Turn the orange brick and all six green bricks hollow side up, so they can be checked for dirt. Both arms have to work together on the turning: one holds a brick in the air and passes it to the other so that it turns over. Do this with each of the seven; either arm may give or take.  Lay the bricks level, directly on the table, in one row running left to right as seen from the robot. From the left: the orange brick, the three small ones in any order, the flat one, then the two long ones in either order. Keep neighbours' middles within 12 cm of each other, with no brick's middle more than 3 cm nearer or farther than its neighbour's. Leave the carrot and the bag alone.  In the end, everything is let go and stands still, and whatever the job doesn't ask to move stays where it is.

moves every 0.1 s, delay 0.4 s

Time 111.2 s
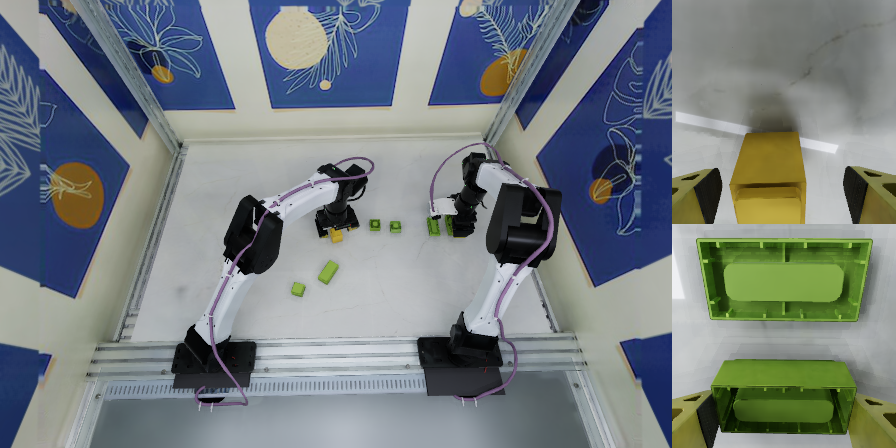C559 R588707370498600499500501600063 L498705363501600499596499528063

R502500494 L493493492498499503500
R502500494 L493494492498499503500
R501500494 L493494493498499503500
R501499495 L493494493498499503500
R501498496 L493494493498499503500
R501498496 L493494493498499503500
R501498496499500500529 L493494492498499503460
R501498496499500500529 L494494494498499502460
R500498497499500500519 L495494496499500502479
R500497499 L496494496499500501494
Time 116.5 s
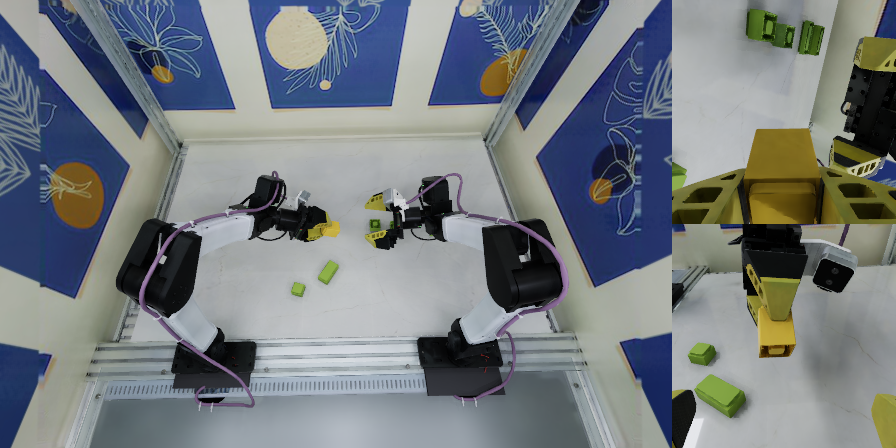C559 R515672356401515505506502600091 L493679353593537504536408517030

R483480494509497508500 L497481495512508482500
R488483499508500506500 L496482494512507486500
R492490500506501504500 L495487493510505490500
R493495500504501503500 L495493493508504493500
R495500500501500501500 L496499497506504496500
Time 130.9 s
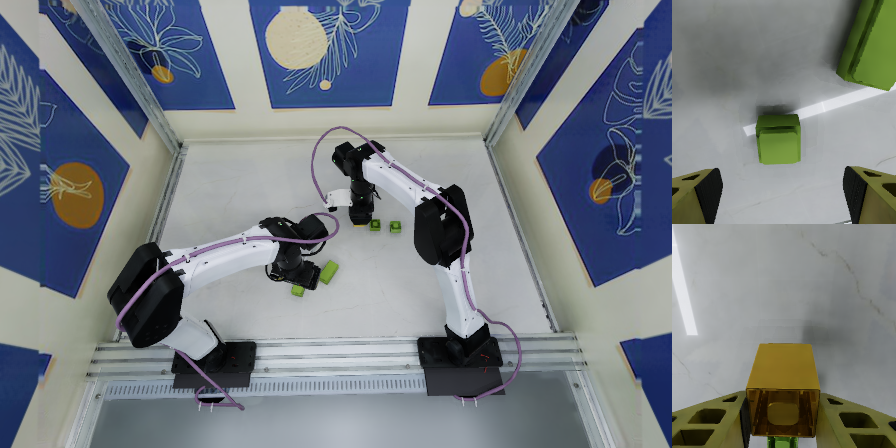C559 R515695369501600498499502600030 L471697321501600501596499471063

R494520498498502503500 L496525489496498502500
R495509502500501503500 L496520489496499502500
R496502504502500502500 L495515488496499502500
R496499505503499502500 L495512488496499502500
R496500505503499502500 L494508490497499503500
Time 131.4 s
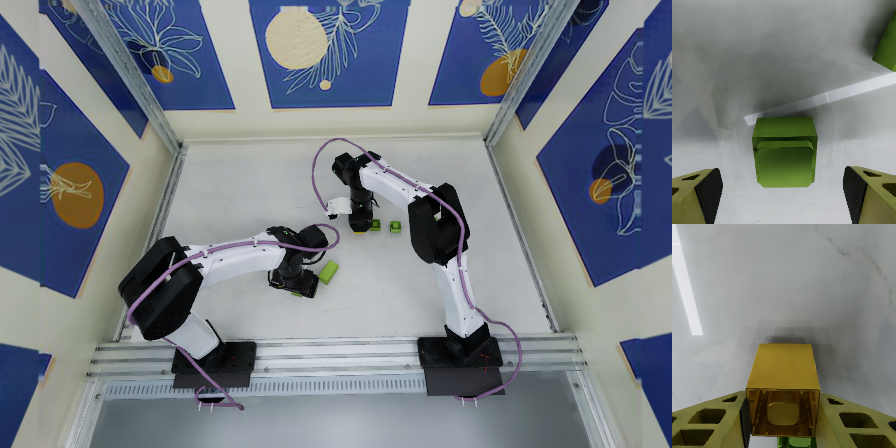C559 R515703368502600496501504600030 L469706319498600497596501472063

R497500505502499502500 L494505492497499503500
R497500505502499502500 L494504494498499503500
R496500505502499502500 L495502496
R496500504502499502500 L496500498500499502500
R496500504502499502500 L496499500
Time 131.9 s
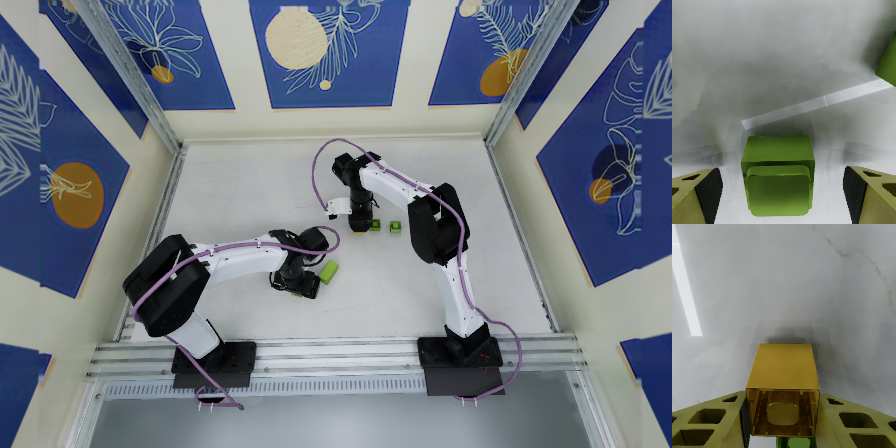C559 R515703368502600497501503600030 L470708319500600498596500472063

R496500505502499502500 L497499499
R497500505502499502500 L497499498
R497500505502499502500 L497499498
R496500504502499502500 L497499497
R496500504502499502500 L497499497
R496500504502499502500 L497499497
R497500504502499502500 L497499497
R496500504502499502500 L497499497
R496500504 L497499498
R497500504 L496500498
R497500504 L496500497
R497500504 L496501497
R497500504 L496501497
R497500504502499502534 L495501497499500502461
R497500503502499501534 L495501497499500502461
R499499499500499500519 L495501497499500502480
R501498497 L496501497499500502493
R502498497 L496501497499500502493
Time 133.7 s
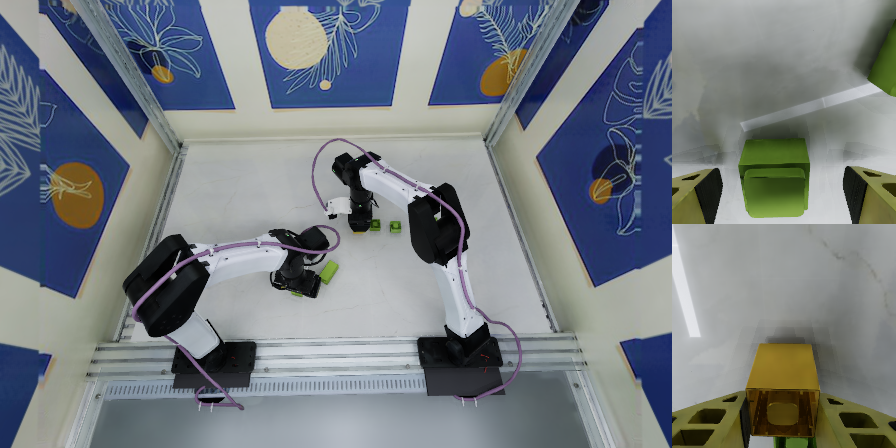C559 R514703370500600499501501600044 L471708320500600498596499472044

R502498496 L496501497499500502493
R502498497 L495501497
R502498497 L495501497
R501493497499500504500 L495501497
R500488498500499508500 L496501497
R498477498500499516500 L494497494498499499490
R496463500502499524500 L493494491496499495490
R493453501503499529500 L495483491495498488490
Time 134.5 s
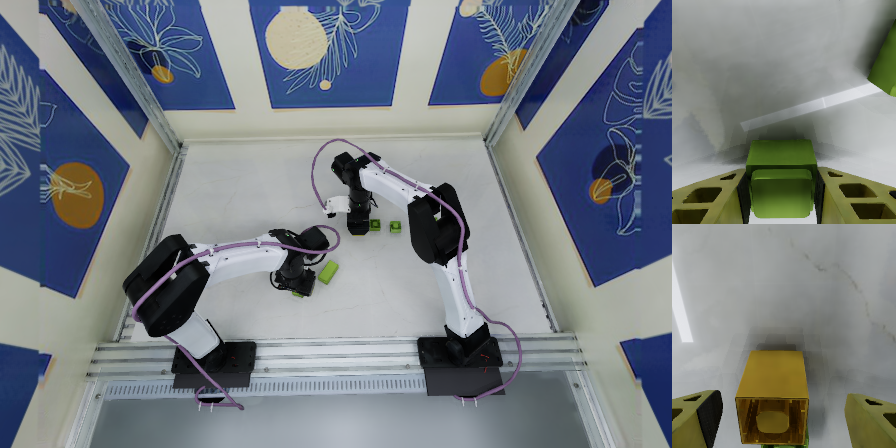C559 R514703371499600501500499600063 L471708320500600498596499472031

R490452499503498531500 L496473491494497482504
R487459496502497531500 L503468496494498476500
R487466492501496531500 L509468499493499474490
R487470490501496532500 L515473503493500473490
R487470490502496533500 L520475507493501471490
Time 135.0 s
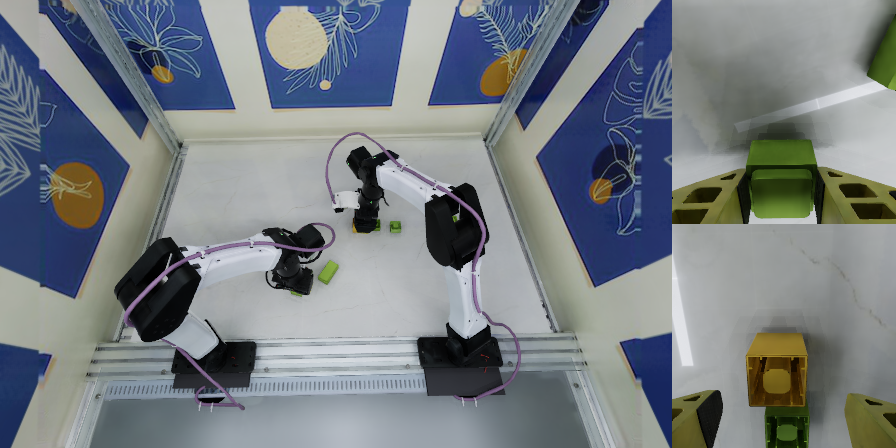C559 R516695371478598502502498600063 L470703320509600498597491476031

R486468492503496533500 L526474514495501469504
R485466493504495534500 L531471522498500467500
R486465493505495534500 L535468528501500465490
R487464492505495534500 L536469531502500465490
R488463491505495534500 L535470532502501465490
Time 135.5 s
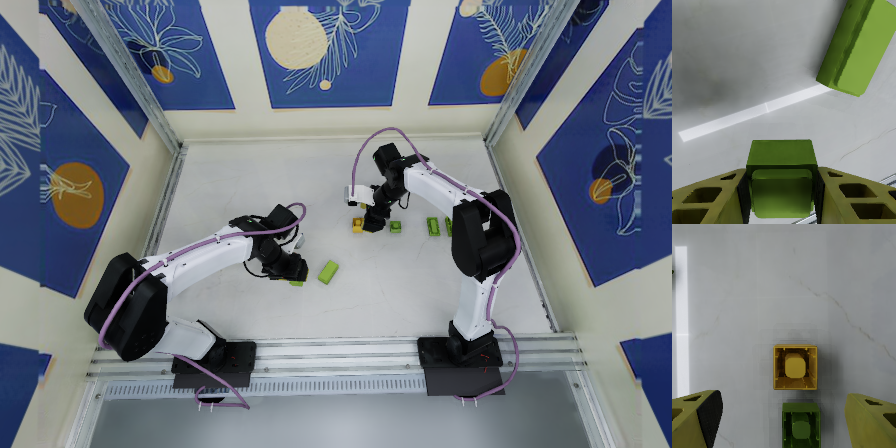C559 R516690367451587502503500600063 L471695323534594493593466484031

R488461491506495535500 L534469533502501465504
R489461490505495535500 L533467533502500464500
R490460490505495535500 L533464534503500464490
R492458490504495534500 L531463533502500464490
R493457488504495534500 L530462532502500464490
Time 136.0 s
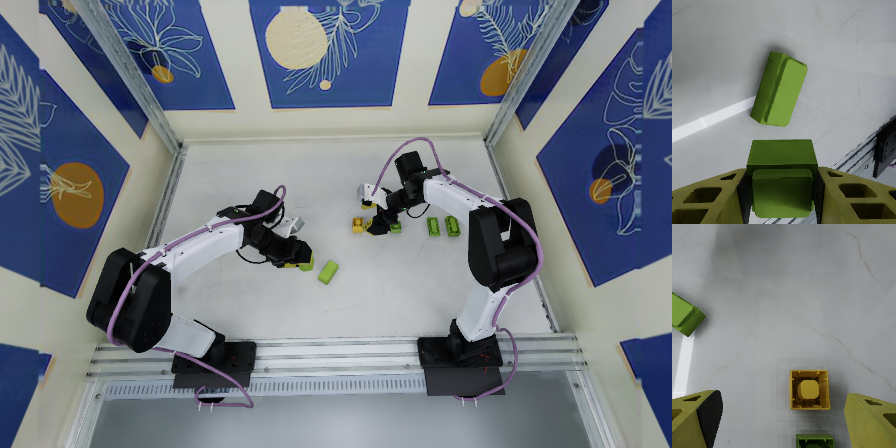C559 R515685363423564503502498600063 L479688333565575492575434491031

R495457487504494534500 L527462531502500464504
R496456485504493534500 L525461529502500464500
R497457486505493532500 L521465522502501465490
R498456485506493529500 L517467517502502465490
R496457488508493523500 L513467512503502468490
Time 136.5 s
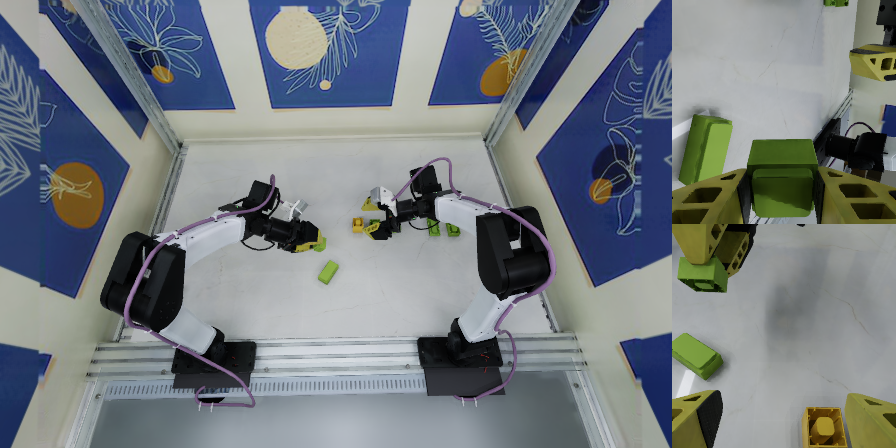C559 R514680359406534504503497600063 L489679345588548497548412496031

R495465488506493518500 L509466509505502469504
R487474489504495513500 L505468504506503474500
R481478491503496509500 L503471499507503478490
R483482493503497506500 L500475495507504484490
R486489498501499504500 L498478492508504489490
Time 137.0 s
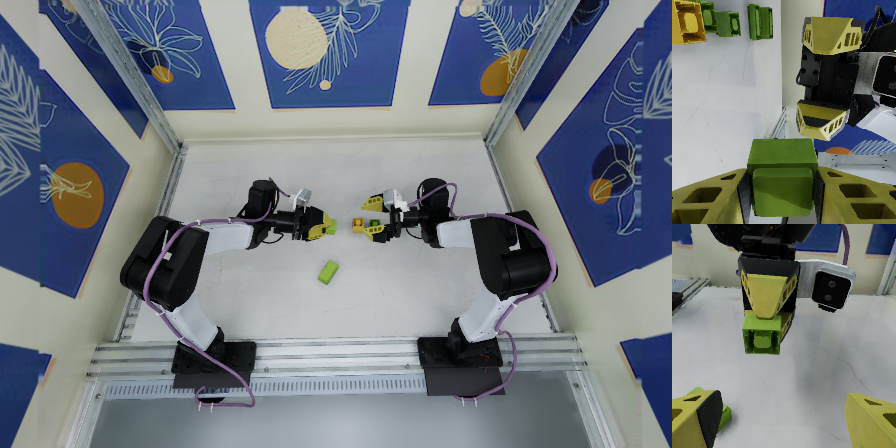C559 R513672356400505503503494600063 L495674353598518500517402503031

R489496503499502502500 L498483491508504493504
R491499505497503501500 L499494494503503497500
R493500504497502501500 L501503496499502500490
R496500505497502501500 L501506497498502501490
R497503505495501500500 L501506497
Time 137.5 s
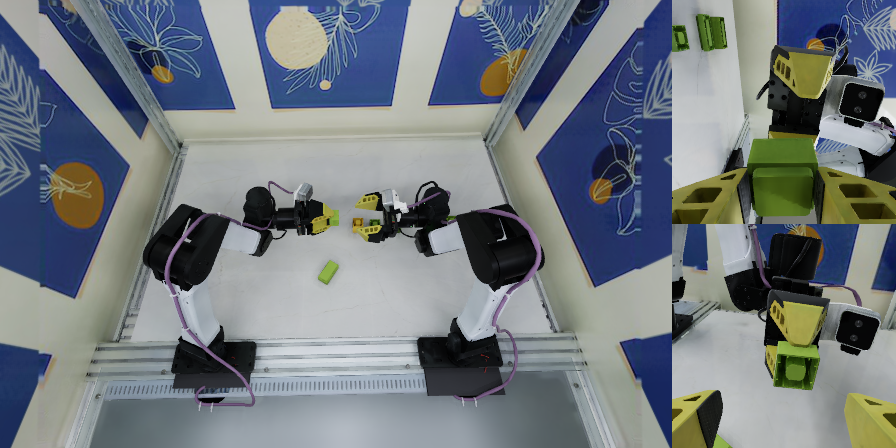C559 R508666353400497499499489599063 L497668355600501501501400501031

R498507506493501499500 L500504498500502500504
R498510506490500498500 L500502498
R498513507488500497500 L501501498502502499490
R498513507487500497500 L501501497
R499511507489500497500 L501501497
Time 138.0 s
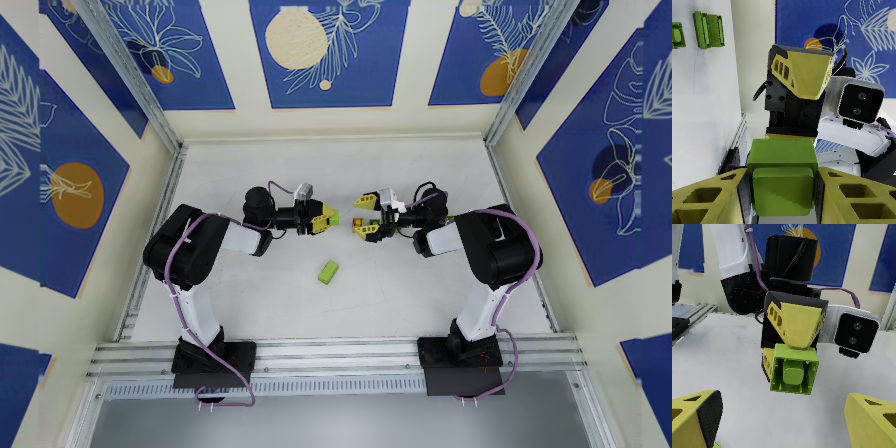C559 R507666353400497500500490600063 L497669355600502501502400504031

R499508507492500498500 L500501498502502499504
R498506506494500499500 L500501498
R498504506496500499500 L500501498502502499490
R498503506496500499500 L501500497502502499490
R498503506496500499500 L501500497502502499490
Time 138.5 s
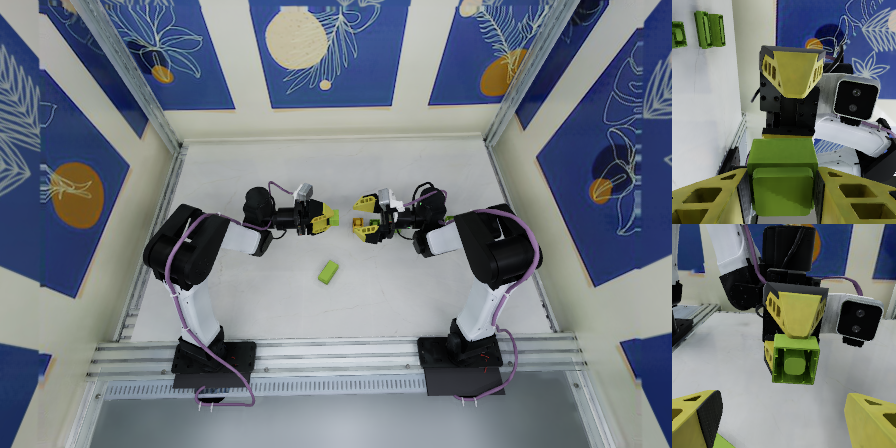C559 R507668353400499500500498600063 L497669355600502501502400505031

R498502506497500499500 L500499497503502499504
R498502506497500500500 L500498498503502499500
R498501506 L500498498503502499490
R498501506 L500498497503502499490
R499500506 L500498497503502499490
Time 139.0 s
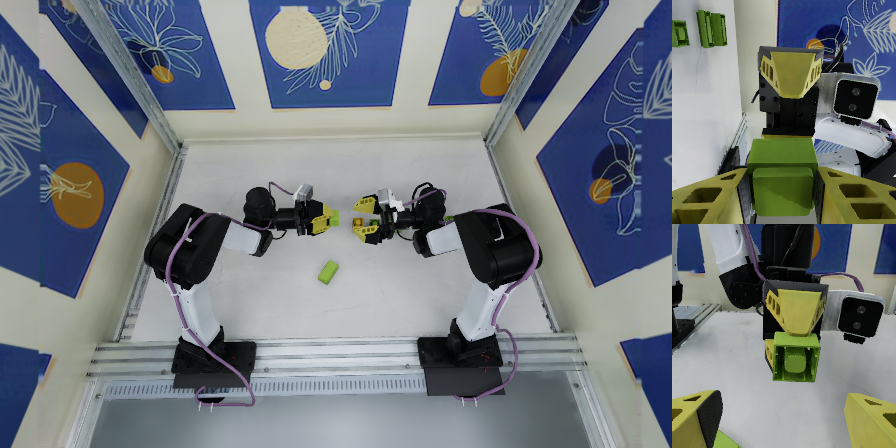C559 R507669353400500500500500600063 L497670355600502501502400506031

R499500506 L501498497503502499504
R498500506 L501498497503502499500
R498500506 L500498497503502499490
R492498510 L500498498503502499490
R486496514498499500500 L500498497503502499490
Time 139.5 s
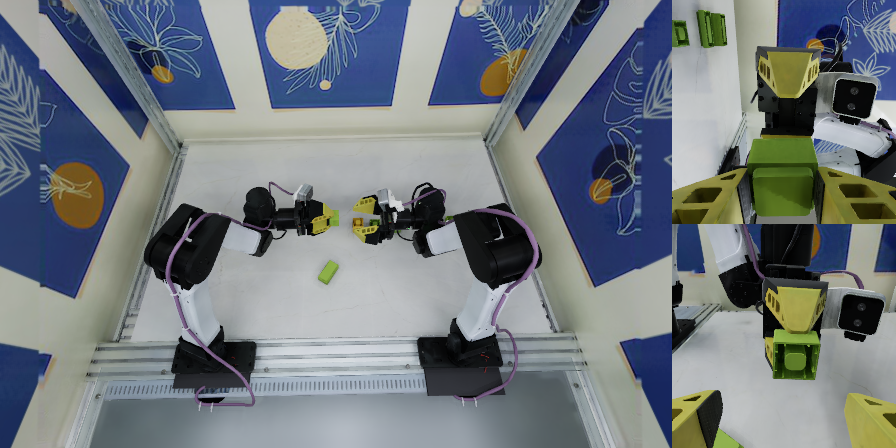C559 R507669353400500500500501600063 L497670355600502501502400506031

R477497515496499500500 L501498497503502499504
R472501513494499500500 L500498497503502499500
R477505510492499499500 L500498497503502499490
R480506509493501499500 L500498497503502499490
R482503508494502499500 L501498497503502499490
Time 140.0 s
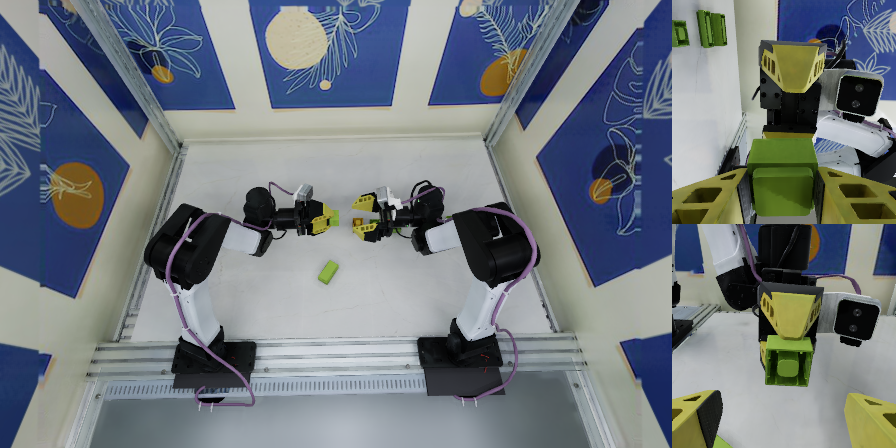C559 R505667356400499499499498600063 L497670355600502501502400506031

R483503507495502499500 L500498497503502499504
R485504507495501499500 L500498498503502499500
R487504508495501499500 L500498498503502499490
R492506506495501499500 L500498498503502499490
R495507502494501499500 L501498498503501499490
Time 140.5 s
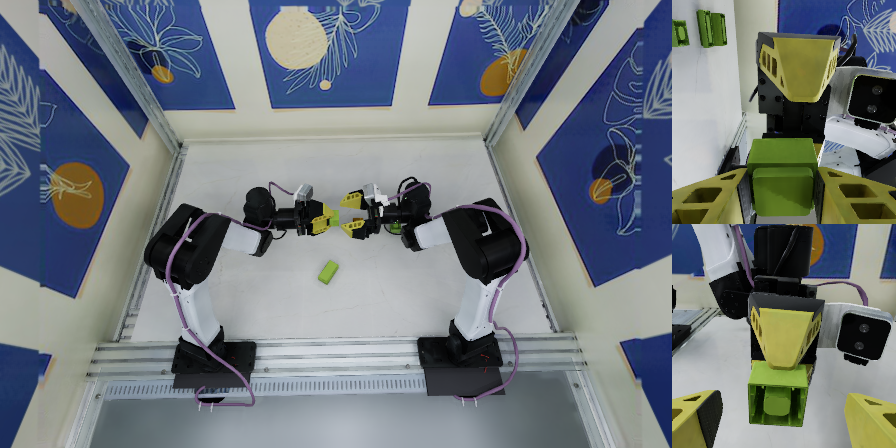C559 R498668356400499497497499600063 L497670355600502501502400506031

R498508500494501499500 L501498498503501499504
R500509498494501499500 L501498498503501499500
R500509497495500499500 L500498499503501499490
R499507499496500499500 L500498499503501499490
R499504501497500499500 L500498499503501499490
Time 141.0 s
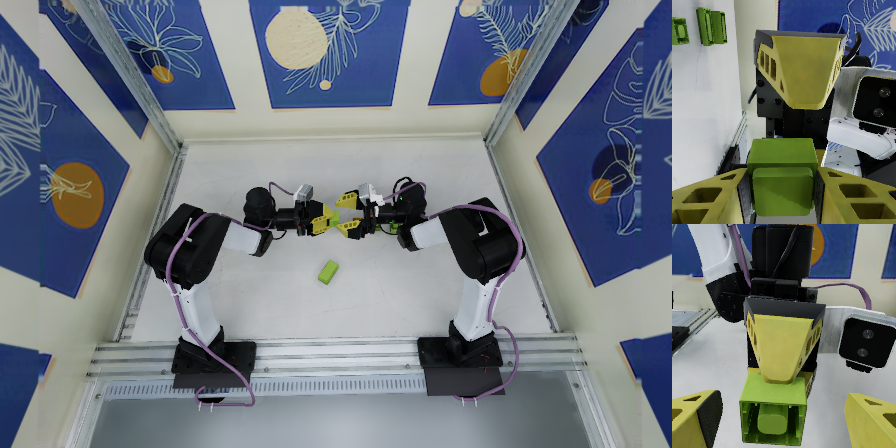C559 R496668356400499497497500600063 L497670355600502500502400506031

R498504501497500499500 L500497499503501499490
R498504501497500499500 L500497499503501499490
R499504501497500499500 L500497499
R498504501497500499500 L500498500
R498504501497500499500 L500498500
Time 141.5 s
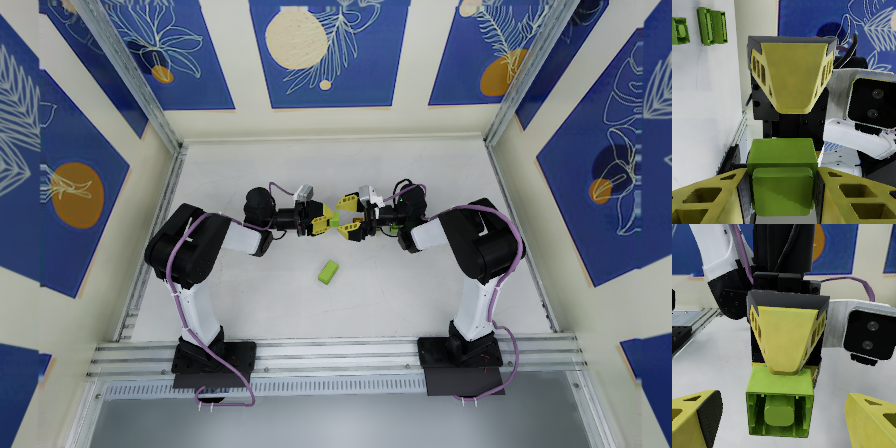C559 R496669355400500497497502600063 L497670355600502500502400506031

R498504501497500499500 L500498500
R498504501497500499500 L501497499
R498504501497500499500 L501497500
R499504501 L500498500
R499503501 L500498500
R499503501 L500498500502500500504
R499502501 L500498500502500500490
R499502501 L500499500502500500493
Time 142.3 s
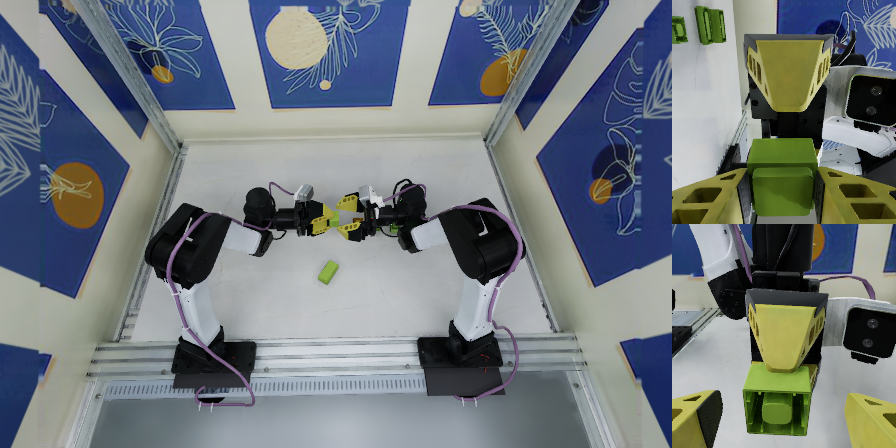C559 R496669355400500497497503600063 L497670355600501499502400505031

R499502501 L500499500502500500493
R499502501 L500498500502500500493
R499502501
R499502501
R499502501
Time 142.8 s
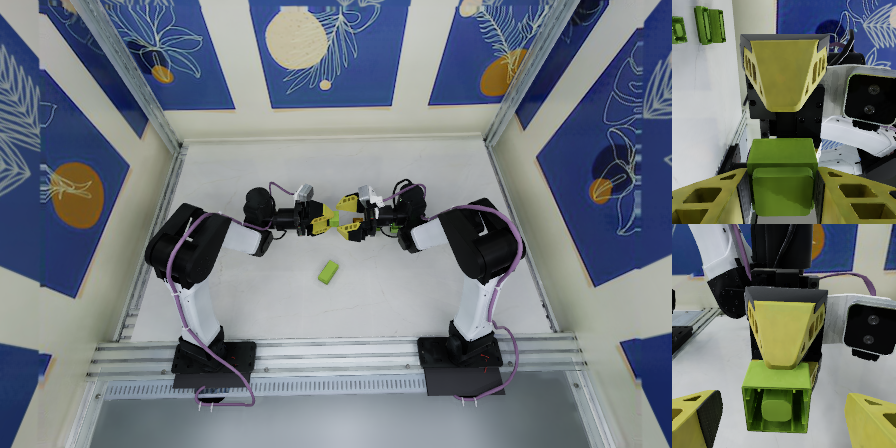C559 R496670355400500497497504600063 L497670355600501499501400505031

R499502501
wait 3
R499498501
R499498501
R499498500500500501460
R499498501500500501460
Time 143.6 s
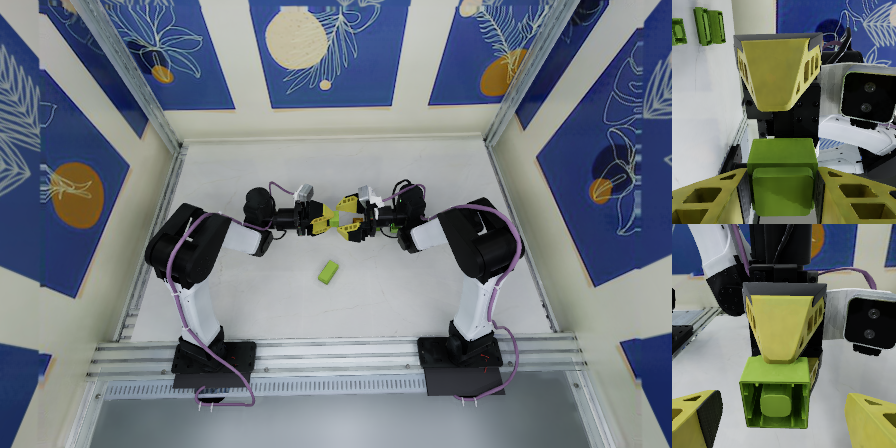C559 R496671355400500497497505600063 L497670355600501499501400503031

R499498501501500501480
R500498502501501501492
R500497502502501501492
R500497502502501501492 L500498499
R500497502 L500498499
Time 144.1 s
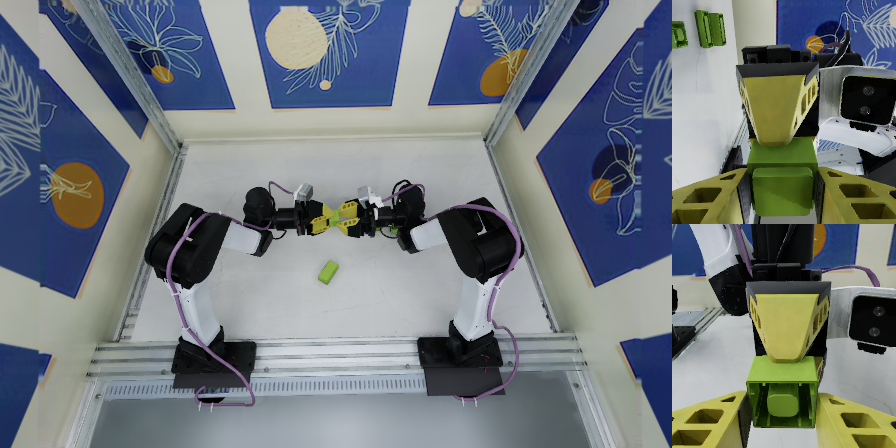C559 R496671355400501497497506600031 L496670355600502500502400503031

R500497502 L500498499
R500497502
R500497502
R500497502
R500497502
R500497502
R500497502 L500498499
R500497501
R500498502
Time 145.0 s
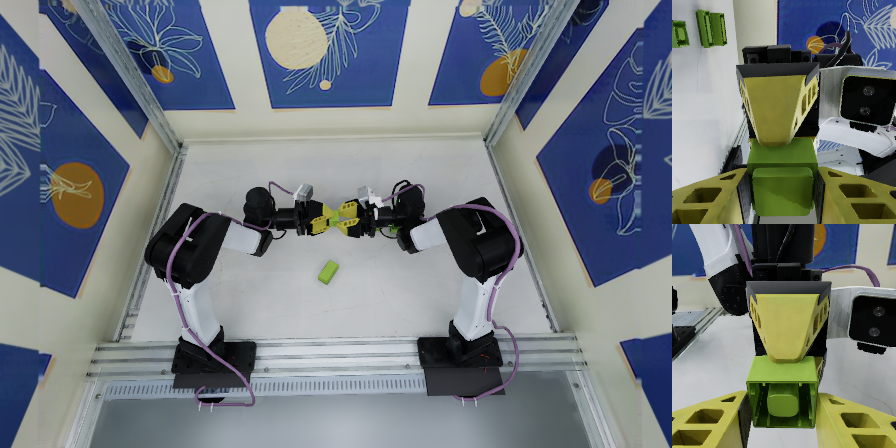C559 R496671355400500497497506600031 L496670355600502500502400504031

R500498501
hold
hold
hold
hold
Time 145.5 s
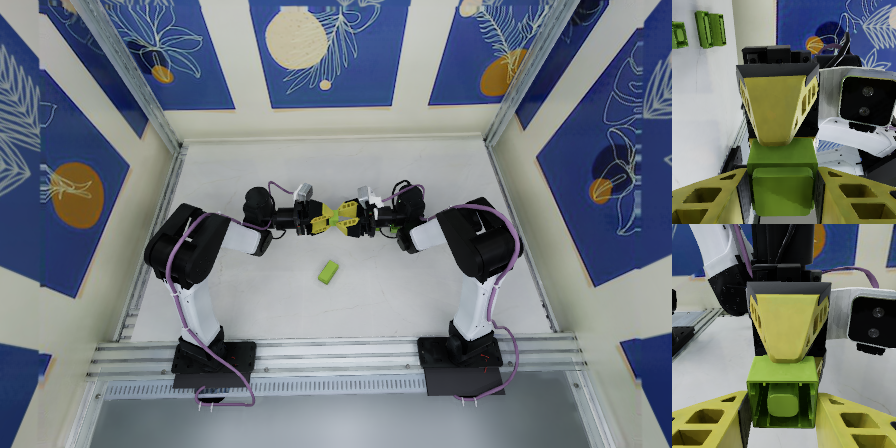C559 R496671355400500497497505600031 L496669355600502500502400503031

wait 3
L500500499500500499533
L500500499500500499533
L500501501500500500520
R501500497 L500502502
R501500497 L500502503
R501500497 L500503504498497500500
R508497495500497497490 L495498508500497502500
R515494494501497494490 L490492511501497504500
